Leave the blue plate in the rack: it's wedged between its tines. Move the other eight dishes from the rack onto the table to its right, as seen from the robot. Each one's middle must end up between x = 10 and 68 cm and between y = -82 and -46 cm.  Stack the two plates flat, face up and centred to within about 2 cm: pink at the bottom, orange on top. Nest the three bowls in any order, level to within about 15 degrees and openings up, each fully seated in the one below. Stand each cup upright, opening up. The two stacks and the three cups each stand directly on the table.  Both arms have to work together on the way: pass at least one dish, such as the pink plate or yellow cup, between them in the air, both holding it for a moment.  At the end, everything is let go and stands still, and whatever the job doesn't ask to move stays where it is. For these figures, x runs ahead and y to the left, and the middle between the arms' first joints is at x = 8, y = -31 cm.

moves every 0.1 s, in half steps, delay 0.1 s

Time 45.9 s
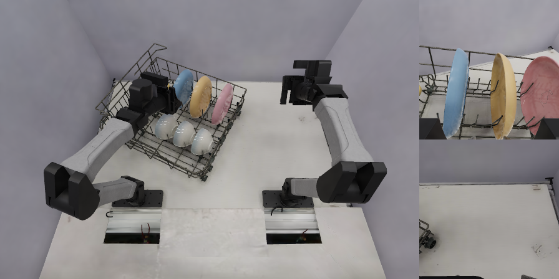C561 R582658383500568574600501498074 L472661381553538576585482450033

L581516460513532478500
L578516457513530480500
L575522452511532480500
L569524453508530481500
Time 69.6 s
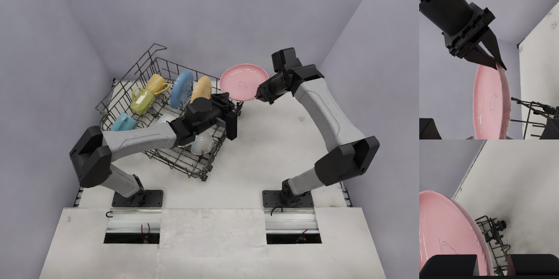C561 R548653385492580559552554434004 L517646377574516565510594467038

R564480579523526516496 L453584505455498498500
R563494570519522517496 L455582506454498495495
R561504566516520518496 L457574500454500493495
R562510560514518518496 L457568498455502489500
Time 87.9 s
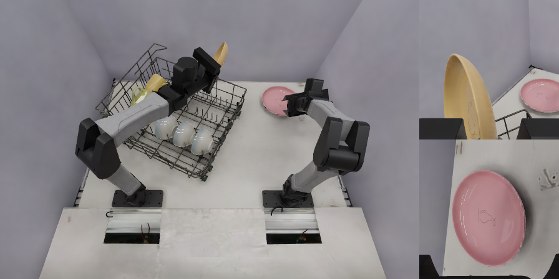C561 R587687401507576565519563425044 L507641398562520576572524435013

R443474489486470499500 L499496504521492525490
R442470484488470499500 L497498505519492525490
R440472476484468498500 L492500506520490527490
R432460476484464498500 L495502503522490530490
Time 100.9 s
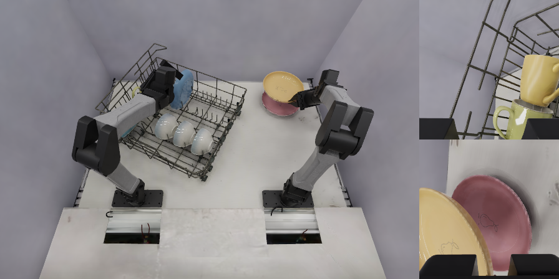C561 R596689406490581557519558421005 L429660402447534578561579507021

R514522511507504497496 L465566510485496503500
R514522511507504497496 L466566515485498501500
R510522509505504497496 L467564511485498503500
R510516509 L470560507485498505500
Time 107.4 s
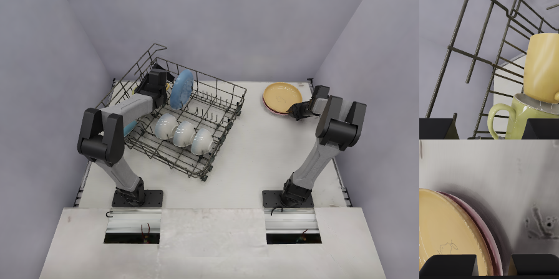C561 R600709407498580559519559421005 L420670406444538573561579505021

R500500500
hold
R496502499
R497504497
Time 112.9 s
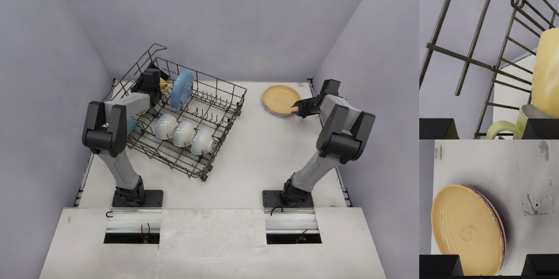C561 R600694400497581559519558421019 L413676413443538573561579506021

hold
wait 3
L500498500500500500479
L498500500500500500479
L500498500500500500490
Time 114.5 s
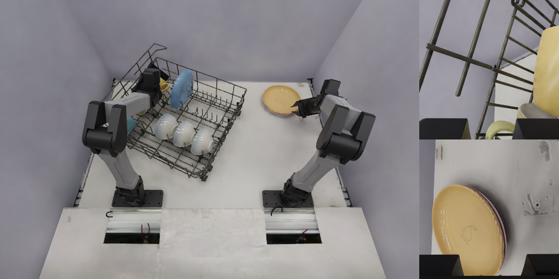C561 R600694400497581559520558421019 L412676413442538572560580506010

L498482491
L497462487
L494444480505498497490
L496424474509498498491
L499406471513498497491
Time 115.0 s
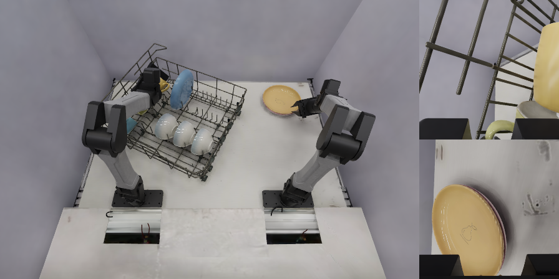C561 R600694400497581559520558421019 L412675412442540571560580504009

L504396474517498498492
L510392476516498500492
L521400474512498501492
L525410471508496502492
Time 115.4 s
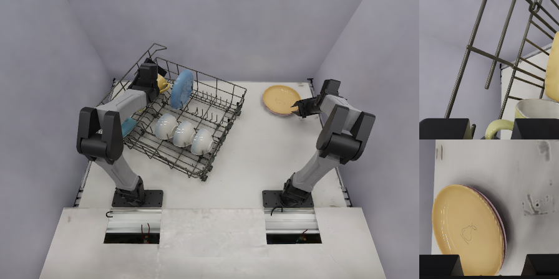C561 R600694400497581559520558421019 L413666409442539572561579507009

L539410476504496501492
L546408478501494502492
L551402483503494503492
L552406488505494503492
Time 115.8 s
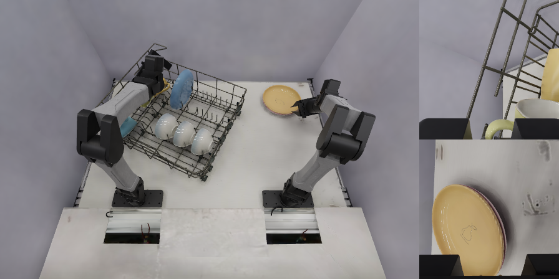C561 R600694400497581559520558421019 L421655409444539573562578507009

L540432489501494504492
L529438488501498502492
L521434489506502499492
L521416491513504497492
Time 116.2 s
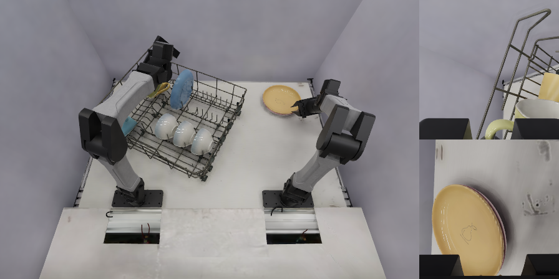C561 R600694400497581559520558421019 L430644410445537575564577509009

L514426491513504497492
R500500498 L518418494518508492492
R499498498 L518412492521514491492
R499498498 L520402492526518488492
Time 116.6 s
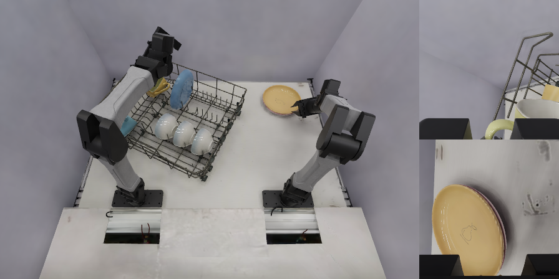C561 R600694400497581559520558421019 L433635411449534579566574511009

R488486497500496500525 L533386489531526483492
R481474495500492500525 L544370486538530480492
R479470495500492500515 L541374485537528482492
R465450500502486499500 L552382488539530483492
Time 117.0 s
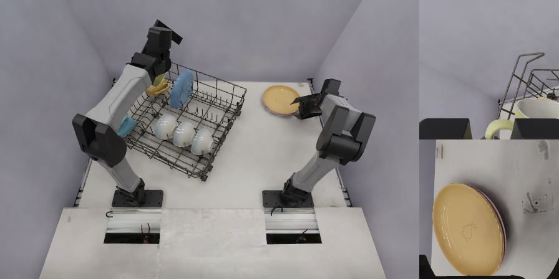C561 R599692400497581558520558421046 L438628411459532585572569509008

R454434502502480499500 L560396490537532482492
R452432501502478499500 L560408491533530483492
R448428496502478499500 L570420490531532483492
R446430487500478500500 L575426489531534483492
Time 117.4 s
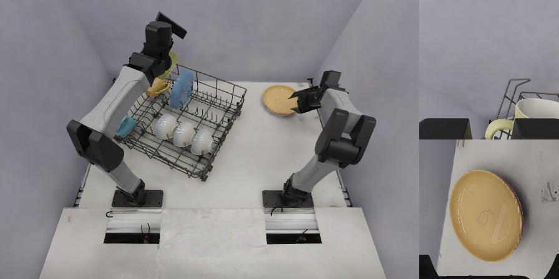C561 R593681401493579561528560426045 L448620411474525593578563505008

R443434482498478500500 L579428486531534483492
R442432478498476500500 L584436483531536483492
R442432474498476500500 L587446481529536482492
R443434472498476500500 L587452481526536484492
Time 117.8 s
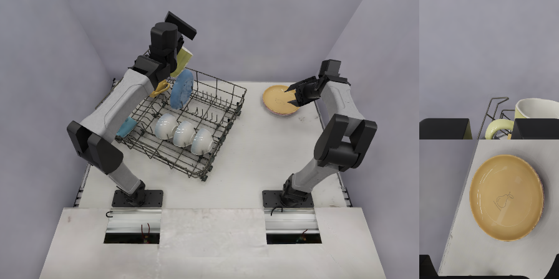C561 R585670400488578562536561430045 L459618411489521597581559497008

R442434468498476501500 L589458480525536483492
R441436463498476501500 L591458478525536481492
R442438460496476501500 L592458477523536479492
R440440457498476500500 L592458475523536479492
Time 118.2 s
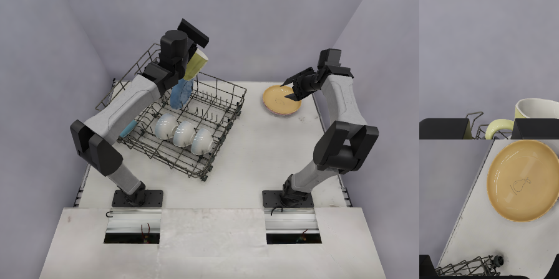C561 R577658397481577561544563435045 L473621410506519598582556484008

R441440455498476500500 L591458472524536477492
R441442453498476500500 L593462473522536476492
R459462464496482499500 L565460478522526478492
R460464462498482500500 L565458478520526478492
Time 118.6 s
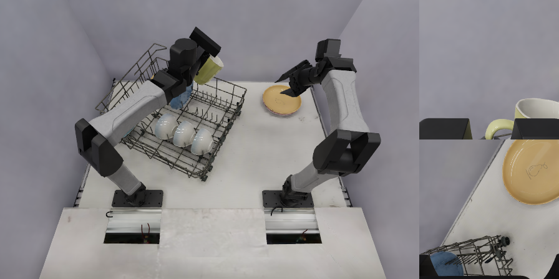C561 R568648392474575560551564442045 L487623407523516596581552472008

R455464456499480498500 L571462480520528476492
R446454452500476498500 L584470477520532476492
R438442450505472497500 L599478474518538476492
R440440449507472497500 L604482475518542476492
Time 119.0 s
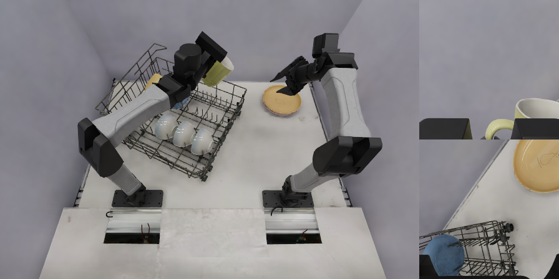C561 R561641387469575558557564448045 L497624405534511593580549465008

R447452453505476497500 L595480479516538475492
R449468465504478499500 L589478480516538475492
R450482478504480499500 L585472479518538476492
R462494487502486499500 L564466480518530476492
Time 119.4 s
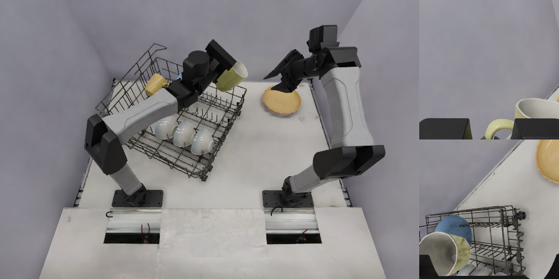C561 R552632381463572559564566460045 L510628403550508586575545452008

R471506499500490498500 L550462481517524479492
R477516509 L537460482515520481492
R485520513 L526456486514514483492
R489522514499498498500 L517458488514510483492
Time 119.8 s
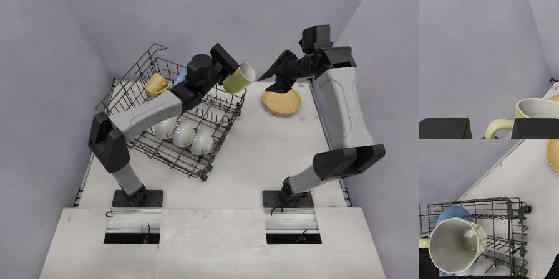C561 R547632379459572557566566464045 L517629402559504581572543445008

R497520514 L513472489511508488492
R499514514 L511484490508506492492
R499514514 L511494490505506495492
R499514514 L509496490503506495492
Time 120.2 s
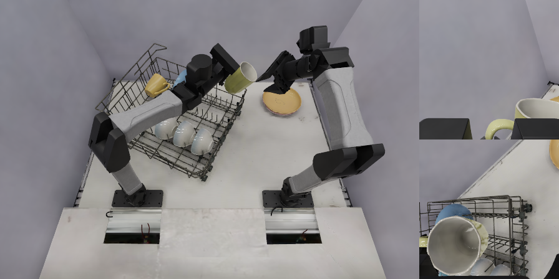C561 R546633379459572556566566465045 L518629402560504580571542444008

R499514514 L509498490503506497492
R499514514 L509498490503506497492
R499514514 L507502489502506499492
R501514513 L507506489500504500492
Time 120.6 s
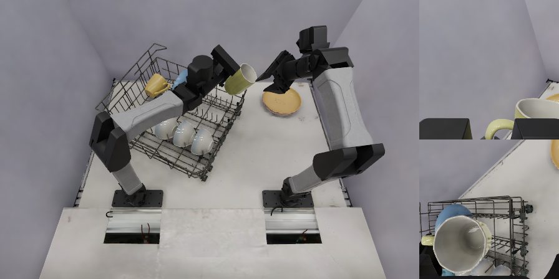C561 R546633379459571556567566465045 L518631402560505580571543444008

R502512509 L507502489
R501512506 L507496489
R501512506 L505490489505504495492
R501510506 L505484489506504493492
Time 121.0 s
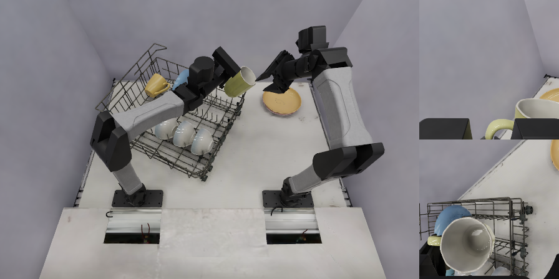C561 R546633380459572557567566465045 L518633402560508579570543443008

R501508504 L505480489506504493492
R501508504 L504478491508504494492
R501508504 L504476491508504494492
R501508504 L504476491508504494492
R501508504 L504476491508504494492
R501508504 L504476491508504494492
R501508504 L504476491508504494492
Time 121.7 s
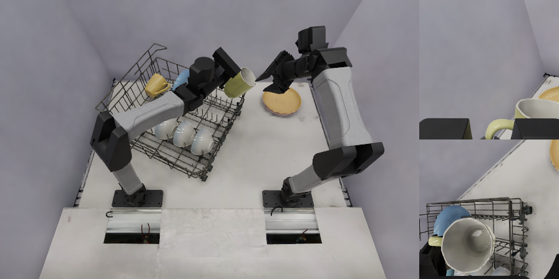C561 R546634380459572556567565465045 L518634402560509579569543442008

R501506502 L504476491508504494492
R500502502 L504476491508504494492
L502474492508502494492
L499472496506502493492
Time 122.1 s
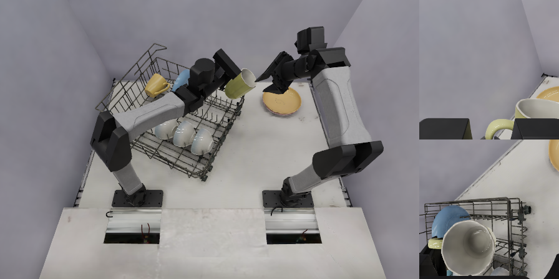C561 R546635381460573556567565464045 L519635402562508578569543441008

L497472497506500493492
L495474497505500495492
L494474499505500495492
L492476498505500495492
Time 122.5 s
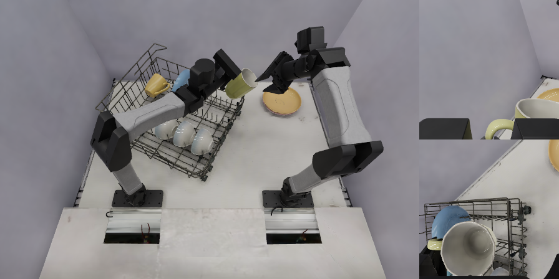C561 R546635381460573556567565464045 L520634401562507578569543441008

L494476499505500495492
L492476498505498495492
L492476498505498495492
L492476498505498495492
L492478498
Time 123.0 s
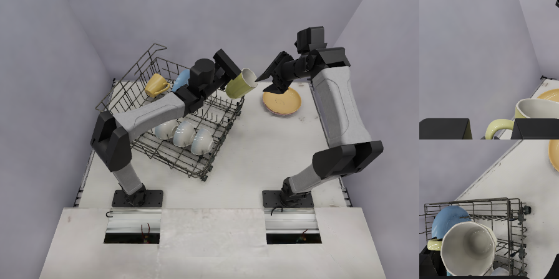C561 R546635381460573556567565464045 L520634401562507578569543441008

L492478498
R501504502498502500500 L492478498
R501510506496502499500 L492476498
R497520520491502494500 L492476498
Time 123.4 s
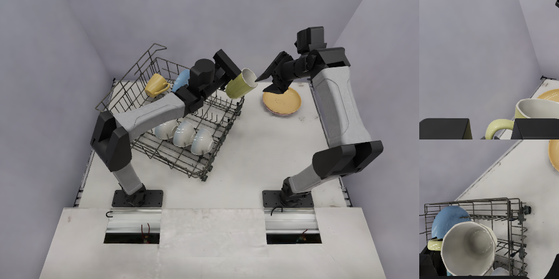C561 R546635381460573556567565464045 L520634401562507578569543441008

R493528529488502489500 L492478498
R494518523492502492500 L492478498
R494510517496502493500 L492478498
R495502511499504496500 L492478498
